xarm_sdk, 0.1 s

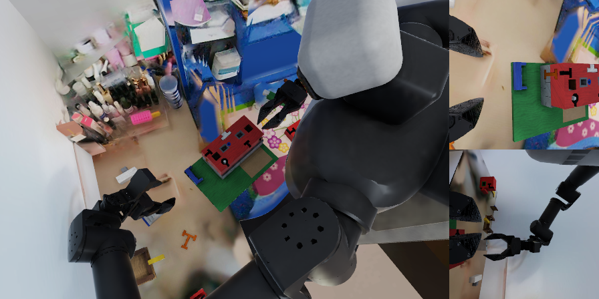R 200 -70 217, 25 97 0, 97 -25 0, 15. L 367 235 86, -18 -56 -81, -95 30 0, 62. Camera 111 304 1000, 17 -30 -94, -86 -51 0
right.set_servo_cartesian([199.9, -70.3, 217.3, 15.3, -89.7, -119.9])
right.set_gripper_position(142)
left.set_servo_cartesian([367.3, 234.6, 85.6, 179.9, -35.7, -107.4])
left.set_gripper_position(573)

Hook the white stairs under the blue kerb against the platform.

right.set_servo_cartesian([200.0, -70.3, 217.2, 31.0, -89.8, -135.6])
left.set_servo_cartesian([380.0, 281.9, 95.8, 180.1, -25.3, -107.6])
left.set_gripper_position(587)
